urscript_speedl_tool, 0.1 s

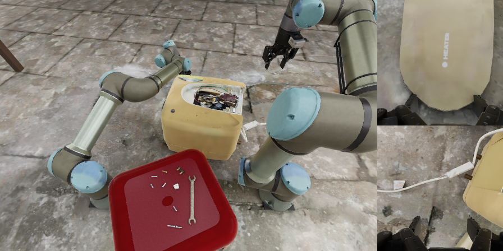R 387 489 717, 0 100 -1, -99 0 -15, 70. L -5 875 1074, 42 88 -19, -41 0 -91, 80. Camera 888, -1 79 61, 100 1 0

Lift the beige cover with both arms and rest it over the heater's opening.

speedl(in_tool([0.000, 0.000, 0.000, 0.00, 0.00, 0.00]), a=5) # right
rq_move(51) # right
speedl(in_tool([0.007, 0.002, 0.006, 0.00, 0.00, 0.00]), a=5) # left
rq_move(21) # left
